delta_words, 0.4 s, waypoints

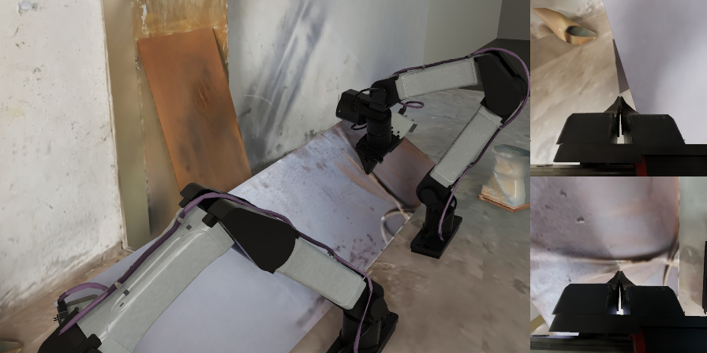R 262 521 1280, 17 81 57, 66 33 -68, 0. L -256 576 586, -44 40 80, 87 -1 48, 0. Camera 631, -1 39 92, 100 1 0

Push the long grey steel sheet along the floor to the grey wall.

R right 11 down 5 near 4 tipnear 1 cw 1 tipright 3 L right 0 tipaway 0
